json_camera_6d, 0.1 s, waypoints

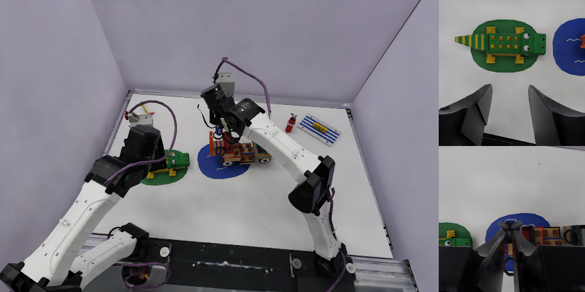R 0 -110 826, -7 -36 93, 100 -2 7, 7. L -212 38 744, -11 -26 96, 99 -13 8, 50. Camera 882, 3 -56 -83
{"right": {"position": [0.000, -0.110, 0.826], "rotation": [0.004, -0.933, -0.359, 0.997, -0.022, 0.068], "gripper": 0.007}, "left": {"position": [-0.212, 0.038, 0.744], "rotation": [-0.107, -0.957, -0.271, 0.988, -0.133, 0.076], "gripper": 0.050}}

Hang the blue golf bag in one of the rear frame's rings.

{"right": {"position": [-0.001, -0.104, 0.839], "rotation": [-0.012, -0.941, -0.337, 0.998, -0.032, 0.053], "gripper": 0.000}, "left": {"position": [-0.212, 0.038, 0.745], "rotation": [-0.100, -0.957, -0.273, 0.989, -0.125, 0.075], "gripper": 0.051}}
